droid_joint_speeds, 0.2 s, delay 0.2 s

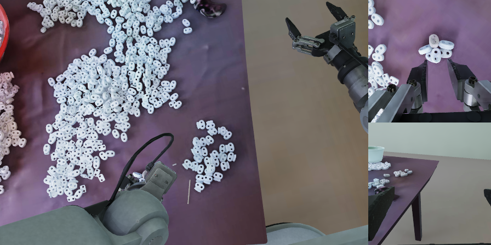R joints -77 78 31 115 10 -22 -7, 546 -190 156, 95 18 -24, 19 -98 1, 100. L joints 126 23 -48 -141 -87 36 -42, 261 254 53, 30 4 -95, -73 -64 -25, 23. Camera 135 184 965, 26 -6 -96, -22 -97 0

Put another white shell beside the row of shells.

[0.00, 0.00, 0.00, 0.00, 0.00, 0.00, 0.00, 0.00, -0.68, 0.42, 0.89, 0.24, 0.70, -0.72, 0.94, 0.78]
